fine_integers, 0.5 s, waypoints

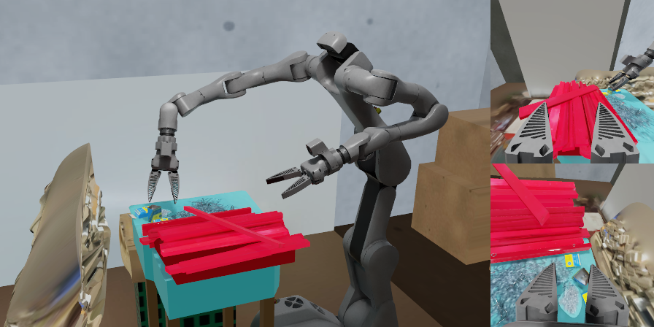R 676 -43 93, 22 49 -84, 97 -22 12, 85. L 350 254 209, 94 -1 -33, -1 -100 -1, 119. Camera 992 1679 865, -33 -88 -34, -94 35 0
67636,-4319,9287,-21566,-17845,-7300,8451,34956,25391,20896,25637,-193,18150,11889

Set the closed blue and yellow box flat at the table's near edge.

67925,-2940,7284,-21906,-18098,-6919,7673,34956,25391,20896,25637,-193,18150,11879
